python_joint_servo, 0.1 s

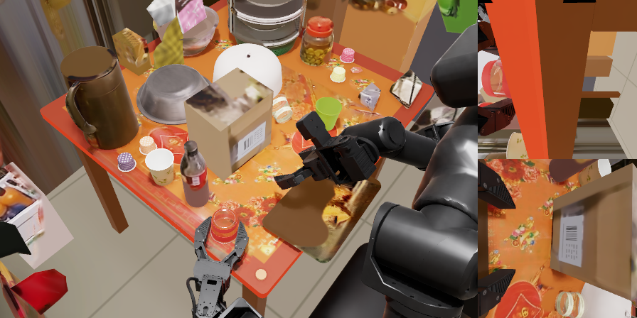R joints -6 -11 42 -127 -71 47 -90, 370 -8 54, 64 -2 -77, -2 -100 1, 100. L joints 18 36 2 -93 -150 16 55, 397 209 27, 49 -87 -7, 87 50 0, 70. Camera 37 586 921, 40 -48 -78, -76 -65 0
right.servo_j([-0.111, -0.195, 0.740, -2.209, -1.234, 0.826, -1.570])
right.gripper.move(0.100)
left.servo_j([0.319, 0.633, 0.028, -1.621, -2.623, 0.287, 0.961])
left.gripper.move(0.070)

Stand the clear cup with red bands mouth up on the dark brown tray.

right.servo_j([-0.091, -0.274, 0.601, -2.276, -1.391, 0.834, -1.515])
left.servo_j([0.361, 0.672, 0.055, -1.716, -2.579, 0.210, 0.930])
left.gripper.move(0.068)
